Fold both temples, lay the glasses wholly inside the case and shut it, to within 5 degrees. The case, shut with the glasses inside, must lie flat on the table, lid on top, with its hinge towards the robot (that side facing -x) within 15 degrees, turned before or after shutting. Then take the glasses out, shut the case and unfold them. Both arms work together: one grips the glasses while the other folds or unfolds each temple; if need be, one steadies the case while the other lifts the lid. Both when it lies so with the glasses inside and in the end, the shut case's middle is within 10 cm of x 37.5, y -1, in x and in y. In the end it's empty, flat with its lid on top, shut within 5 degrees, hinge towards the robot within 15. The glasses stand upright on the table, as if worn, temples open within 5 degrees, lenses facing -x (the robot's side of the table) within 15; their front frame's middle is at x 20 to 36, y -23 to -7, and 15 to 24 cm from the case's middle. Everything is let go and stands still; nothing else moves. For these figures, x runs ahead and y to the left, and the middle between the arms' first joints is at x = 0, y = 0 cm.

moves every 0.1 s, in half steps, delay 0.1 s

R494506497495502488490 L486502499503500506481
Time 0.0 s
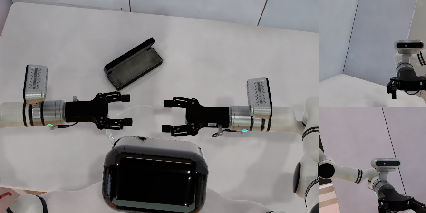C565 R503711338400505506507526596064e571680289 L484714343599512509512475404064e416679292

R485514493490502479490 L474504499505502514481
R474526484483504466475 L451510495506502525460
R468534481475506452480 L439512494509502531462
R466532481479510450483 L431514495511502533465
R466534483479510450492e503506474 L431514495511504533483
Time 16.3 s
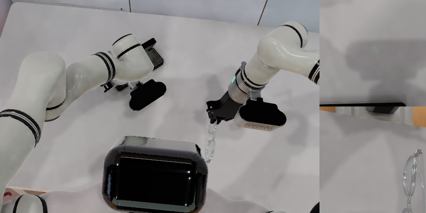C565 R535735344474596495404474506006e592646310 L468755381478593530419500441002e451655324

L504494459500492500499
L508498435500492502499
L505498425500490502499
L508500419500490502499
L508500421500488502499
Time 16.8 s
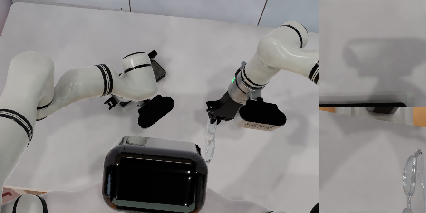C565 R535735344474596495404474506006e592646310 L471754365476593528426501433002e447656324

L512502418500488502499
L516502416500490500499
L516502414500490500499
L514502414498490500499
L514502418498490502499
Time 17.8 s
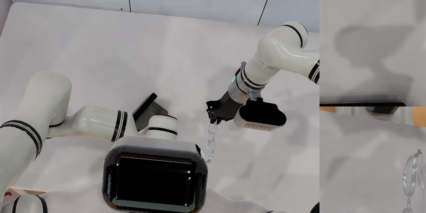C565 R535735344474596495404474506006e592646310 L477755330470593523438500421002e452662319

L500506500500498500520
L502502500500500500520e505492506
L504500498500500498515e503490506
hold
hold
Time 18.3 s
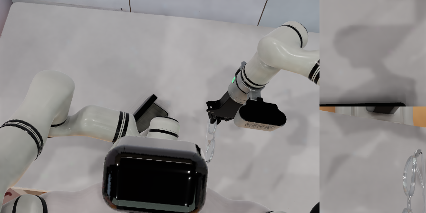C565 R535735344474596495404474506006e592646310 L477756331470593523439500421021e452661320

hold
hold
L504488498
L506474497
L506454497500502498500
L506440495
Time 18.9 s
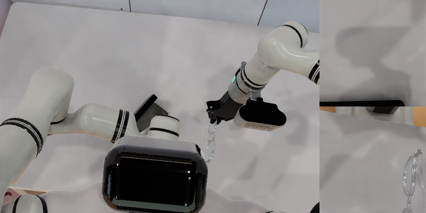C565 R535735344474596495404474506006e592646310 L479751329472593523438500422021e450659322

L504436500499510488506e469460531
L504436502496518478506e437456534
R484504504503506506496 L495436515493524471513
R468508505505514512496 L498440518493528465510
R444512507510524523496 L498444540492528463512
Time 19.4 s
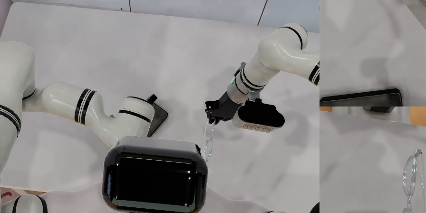C565 R531735344470595498405470511006e593649307 L481734330497598521425511435035e434649326

R429514511513532529496 L505446556490528463508
R427516511513536531496 L512446577493522465510
R425516511513534533496 L518448587493522465507
R425516509513534533496 L515458573493518471507
R425516509513534531496 L511470553494510478500
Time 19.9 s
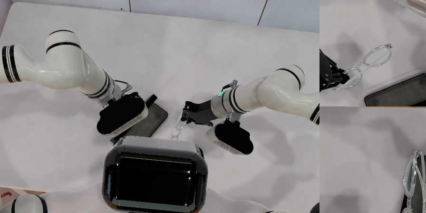C565 R513739347448583522424444533006e595661295 L485721347531594510417532455049e410639324

R438512508512526525496 L506486523495504488500
R454508504508518519496e472556444 L503496506
R476504502505510510496
R492500501
hold
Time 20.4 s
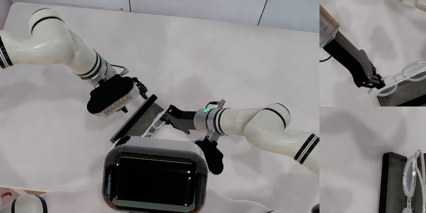C565 R503741348442573535438432539006e591673284 L486720350536593508417535456051e408639323

hold
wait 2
R487518511505500506496 L496506504502512502500
R474536521507502509496 L491512509502522504500
R470540517505502512496 L483520512503534506500
R468532517507502511496 L477528512503546508500
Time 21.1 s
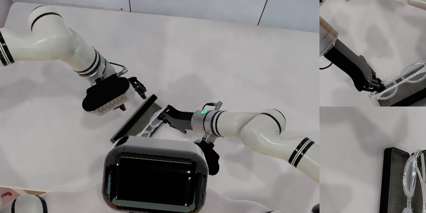C565 R499747351438569538441427536006e588675284 L484722352535594504411535471051e410639323

R475522516505502510496 L475532512503548508505
R477514512505500508496 L479530512503548506505
R483508512503502506496 L479530512503548508506
R485508508503500506496 L479530514503550508500
R490504505502500504514 L479528514503550508500
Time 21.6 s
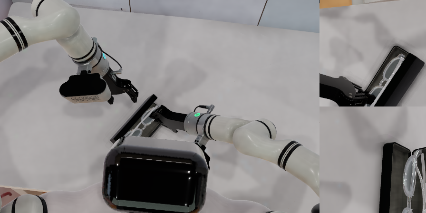C565 R495751355435563541446423533006e585677285 L477730357528596494406529517058e417641326

R496500502498502502508 L479528512503548508500
R502494498500500500505 L481528512505550506500
R509488493 L479530514505550506500
R521486490 L483524512503538508506
R525486488 L491516507501528506506
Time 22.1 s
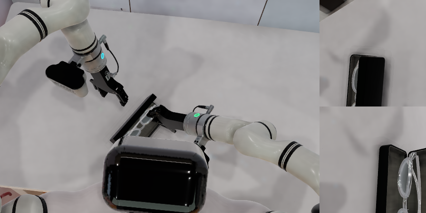C565 R496749354434563542447422534013e587676284 L471738362518598488420522556060e427643329

R531480485 L496508502500516502500
R538474480
R550466475
R555462470
R548470475
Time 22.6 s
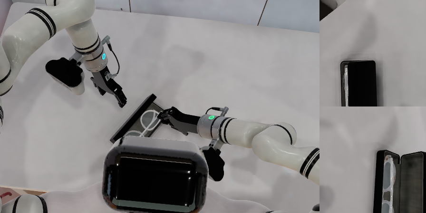C565 R504739348434562542447422533013e594673278 L470739362517598487424521561064e431643330

R538480480
R521492490
R510500497e501502490
Re495506494
hold
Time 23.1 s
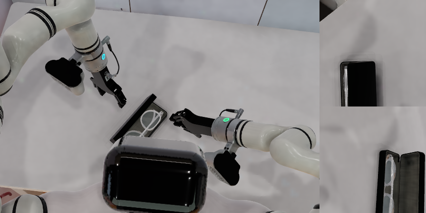C565 R509737346435563542447422534013e600669274 L470739362516598487424521561064e432644329

hold
hold
R508498495500494500500 L509518493
R517496492500490500500 L519536486
R528496495500492498500 L528536477
R525494494498492500500 L530524475
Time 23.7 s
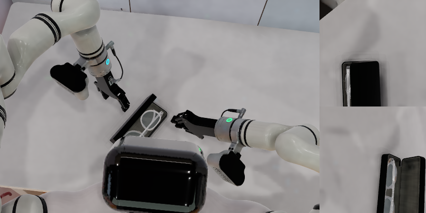C565 R511736344432563538445422530013e602666275 L474743359516598487424521561064e433646329

R523494494498490500500 L532516475
R525494494498492500500 L532514475
R523494494500492500500 L534516473
R525496492498490498500 L534518473
R525496492498490498500 L530520475
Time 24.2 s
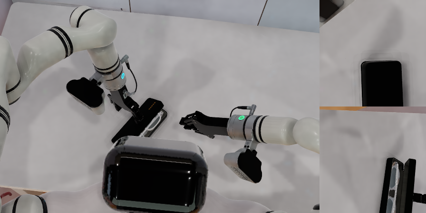C565 R517734342429563531442422524013e605663276 L482747353516598487424521561064e435649328

R525494494500490500500 L530520477
R525494492498492500500 L526518479
R525496492498492500500 L524514482
R525494492500490498500 L521510486502498502500
R525494492498490498500 L519508488504498504500
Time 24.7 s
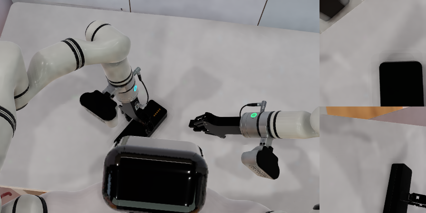C565 R522732339426563524440422519013e606661276 L488751347516598487423520561064e438651327

R523494492498490500500 L512508495511500511500
R523494494500490500500 L506510497514500517500
R523494492500490500500 L506510499516502519500
R523492494500490500500 L506510499514502517500
R523492494500490498500 L504516500509504509500
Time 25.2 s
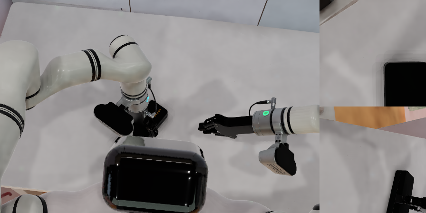C565 R527731337424563516439422513013e607660277 L489753347502600498421502561064e443651327

R523492494500490498500 L504522500504502504500
R523494494500490500500 L502516500502500502490
R523494494498490500500 L502506500500500500490
R514494497 L504500500500500498493
R506496501 L504500500500500498494
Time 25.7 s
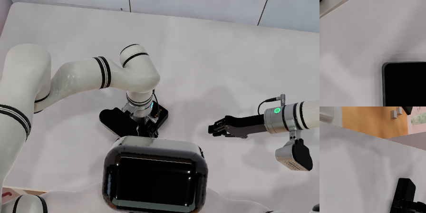C565 R532729335423563510438422508013e607658279 L489756347500600500422500563061e446652326

L502500500500498500494
L500500502500498500504
hold
hold
hold
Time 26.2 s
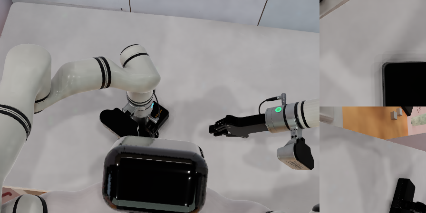C565 R532729335423563510437422508013e608658279 L489756347500600500422500562061e446652326

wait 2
L500494502500496500500
L500488500500494500500
L500488500500474500500
L500492500500456500500
L498496500500448500500
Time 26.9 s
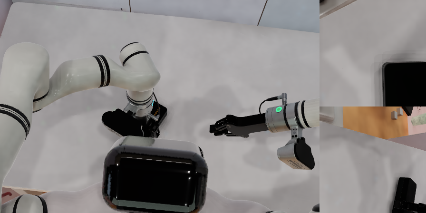C565 R533729335423563510437422508013e608658279 L490754346500600500411500546061e445652327

L496500498500442500500
L496500498500440500500
L498500498500440500500
L498500498500440500500
L498500498500442500500
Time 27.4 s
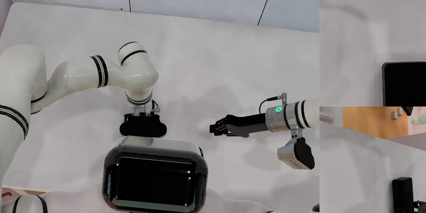C565 R533729335423563510437422508013e608658279 L489754346500600500400500490061e444653326

L498500496500442500500
L498500496500440500500
L498502496500440500500
L500502496500442500500
L500500496500442500500
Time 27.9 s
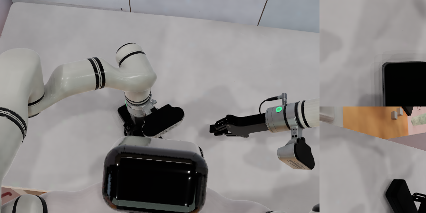C565 R533729335423563510437422508013e608658279 L489754346500600500421500438061e443655325

L500500496500440500500
L498502496500440500500
L499502494498442500500
L500502496498446500500
L498502496500448500500
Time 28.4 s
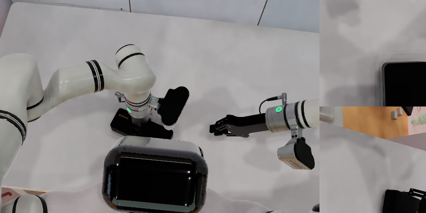C565 R533729335423563510437422508013e608658279 L489754345500600500466500406061e442657324

L498504496500462500500
L498506498500478500500
L500508498500488500500
L500510500
L502506500500500500514
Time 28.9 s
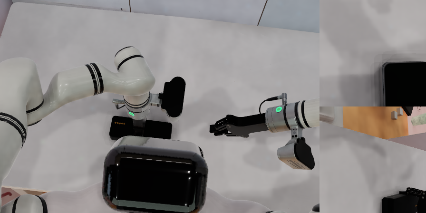C565 R533729335423563510437422508013e608658279 L489756345500600500486500401061e442658323

hold
hold
hold
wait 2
L500494500
L500488500
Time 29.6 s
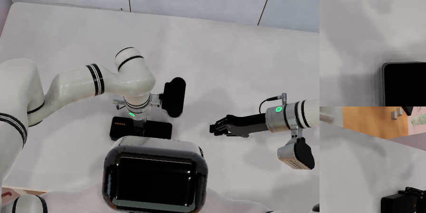C565 R533729335423563510437422508013e608658279 L489755345500600500486500401064e442658323

L498486500
L500486500
L500490500
L500496502
hold
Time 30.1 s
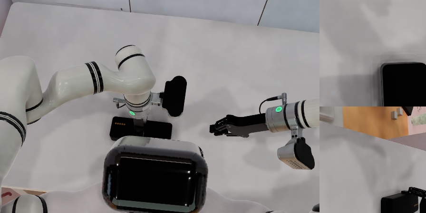C565 R533729335423563510437422508013e608658279 L489753345499600500485500401064e442657324

hold
hold
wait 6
L498500500500500500490
L498500500500500500490
L500500500500500500494
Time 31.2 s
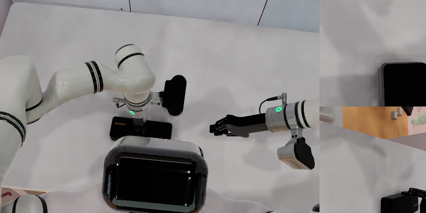C565 R533729335423563510437422508013e607657280 L489753345500600500486500401061e441657324

L500500498500500500494
L500500498500500500494
R488502503502496496500 L500498498506508497504
R477504506501492492500 L500496498512516497500
R469504509501490490500 L498496496522528494500
R469504511501488490500 L500494496527536491500
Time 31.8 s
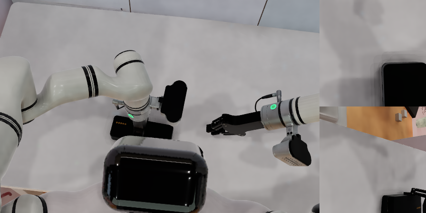C565 R529730336426567507433426506013e606656284 L490752344503600509473509404061e436658323

R469504509501488490500 L497496494529538489500
R469504509501490490500 L498494498529538487500
R467504509503488492500 L495494494529536485500
R467504509503488492500 L494494497528536481500
R469504509501490490500 L493496493526536479500
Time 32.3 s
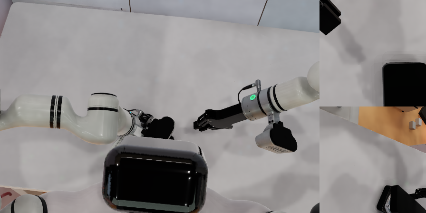C565 R522731339432573500427432498013e602654294 L490750342523593530445538425061e419660317

R469504509501490490500 L491494495526534477500
R469504509501488490500 L493494493524534476500
R469506507501488490500 L491496493524534474500e413506414
R469504507501488490500 L491496493521534472500e423504411
R471504507499490490500 L489496489517530468500
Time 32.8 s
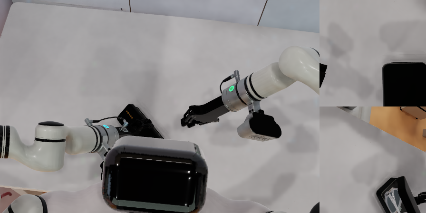C565 R515732341439579495421439491013e594652304 L489748341554576537437565457061e400660303

R469504507499490492500 L489494491517532466500
R468506505501488492500 L491494489517534466500
R468512503501488490500 L493494491515534464500
R466516501499490492500 L497494488512534463500
R464528498499494494500 L503494486509528469500e550528537
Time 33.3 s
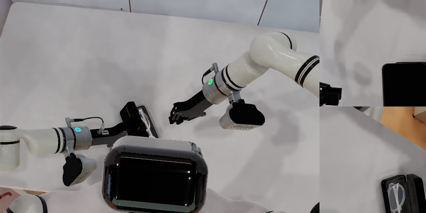C565 R508734344446584490418446484013e584652311 L486747341583549526453587485061e396661297

R463540494500494496500 L507496485506522477500e556528539
R459552492 L509496491503512488500
R457558490 L509498491500506496500
R465548487 L507498491
R473536491 L505498493
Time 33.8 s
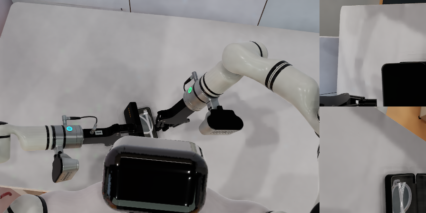C565 R499746342448585489417447483013e575656314 L486747340589541520460591492061e403666301

R485520495 L503498494
R492508497 L501500494
L501500494
L502500496
L502500496
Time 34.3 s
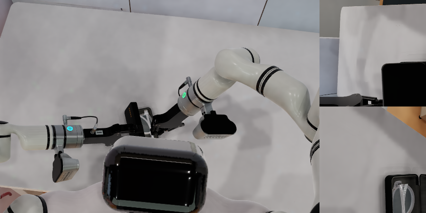C565 R498748342448585489417447482013e572658313 L486747340589541519460591492061e403665302

L503500494
L503500494
L503500494
L503498494
L503498494
L503500494
L502500496
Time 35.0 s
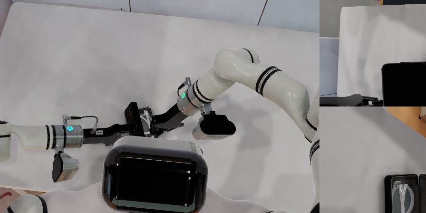C565 R497748342448585489417447482013e571659313 L486747340589541519460591492061e403665302

L502500496
L503500494
L503500494
L503500494
L503500494
L503500494
L503500494
L503500494
L504500496
L502498496
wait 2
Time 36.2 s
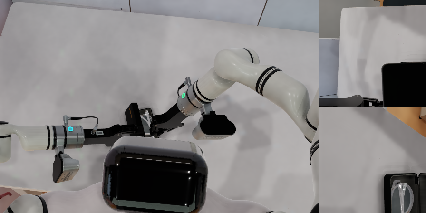C565 R497748342448585489417447482013e571659313 L487746339590540519460591492061e404665302

hold
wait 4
R498504500
R494510501
R492512501500496500500
R492508499
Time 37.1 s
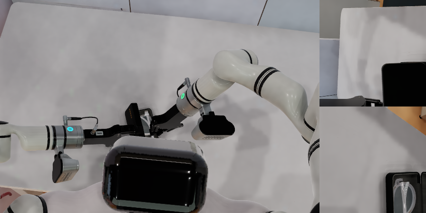C565 R497751342449585489417448481013e570659313 L487747339589541519460591492061e403665302

R490506497
R492508497
R492510497
R490510497
R492506499
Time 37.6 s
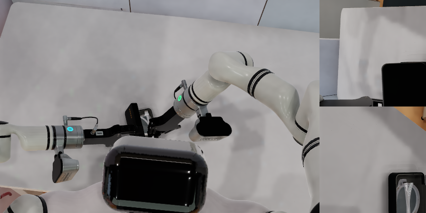C565 R495753341449585488417447481013e567660313 L487747339589541519460591492061e403665302

R494506501
R496508500
R494504499500500502495
R496500498500500502495
R498498500500502500494
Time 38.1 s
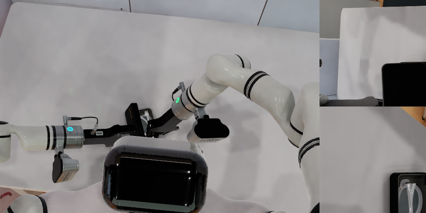C565 R495755341449585488417447480007e565661313 L487747339589541519460591492061e403665302

R498498500500502500495
hold
hold
hold
R502500502500500500504
hold
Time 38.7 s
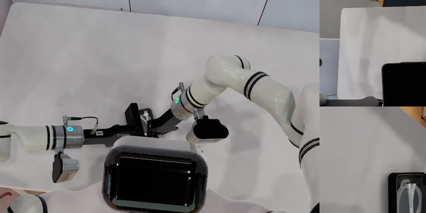C565 R494755341449585488417447480004e566661313 L487746339589541519460591492061e403665302

hold
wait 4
R500488498
R500476498
R512470503
R521470506
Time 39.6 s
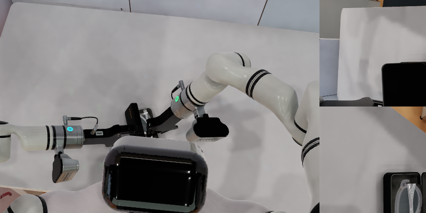C565 R494750341448585488418447480004e569659313 L486746339589541519460591492061e403665302

R539466510
R550460513
R570456517
R580450518498504500500
R576458515490516499500 L502502502499492508500
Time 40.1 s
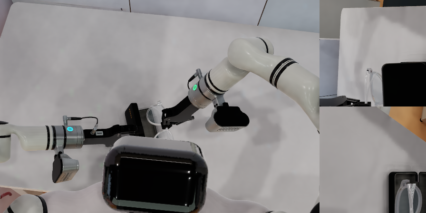C565 R508740344448585488417447481004e579654313 L486746339589541519460591492061e402664301

R565466508484526498500 L504502502495484515500
R546478496476540496500 L496508504491474529500
R533486491469550495500 L491512509488466539500
R527490487467554495500 L491512509484464542500
R527492487467556493500 L487518507482464540500
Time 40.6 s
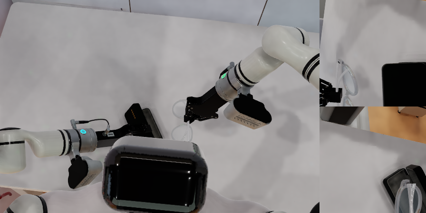C565 R519734344447584488417451527004e588650310 L490746340571562533444578473061e396661297

R525496488467556495500 L493516507479464536500
R523494490467554495500e524504478 L498514504477464534500e552568481
R521496488465554495500 L502510504477464532500e574570501
R517496486465554495500 L504512498473462529500
R517498486465556495500 L507508505474464527500
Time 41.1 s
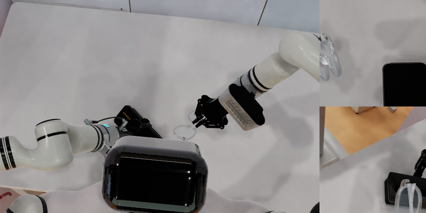C565 R523733340445583489443472577004e594650305 L489749342537586535440551439061e407671296

R515496488465556495500 L505508506474464527500
R515498488463554496500 L502508504472464523500
R513498489466554497500 L502508502470464521500
R509498489466556497500 L500508502470462517500
R509500489463554496500 L502508500469462515500
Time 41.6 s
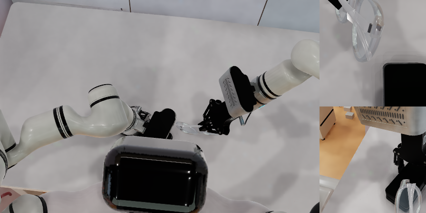C565 R526732337443581491491505599004e599649302 L489751344510598520461522411061e430672309

R505500489463554496500 L500508502469462511500
R503500490464554498500 L502506502471462509490e558458543
R503500488464552498500e510506483 L502504500480474506490e534464535
R503500490464552498500e510506483 L502500502490488503490
R497502486464552498500 L500500500496496502514
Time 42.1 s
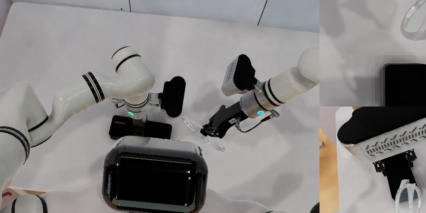C565 R527732335441580492540538584004e602648298 L489753345501600500486500401061e443666317

R495504488462554498500
R495502488462552498500
R493502489462552498500 Le493488511
R491504489462552498500 Le491486513
R491504491464552498500 L494500503
